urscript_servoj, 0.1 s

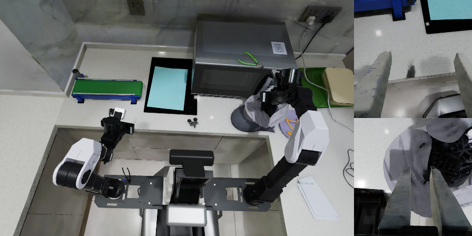R joints -6 106 -93 45 3 -6, 397 -355 241, 54 0 -84, 2 -100 1, 23. L joints -9 91 -11 -48 -3 -2, 306 283 146, 85 -17 -51, -19 -98 0, 65. Camera -105 49 970, 46 0 -89, 3 -100 2
servoj([-0.1043, 1.8515, -1.6238, 0.7905, 0.0575, -0.1061]) # right
rq_move(197) # right
servoj([-0.1616, 1.5886, -0.1935, -0.8392, -0.0583, -0.0398]) # left
rq_move(91) # left

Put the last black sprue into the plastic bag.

servoj([-0.0812, 1.8120, -1.5712, 0.7491, 0.0550, -0.0815]) # right
rq_move(194) # right
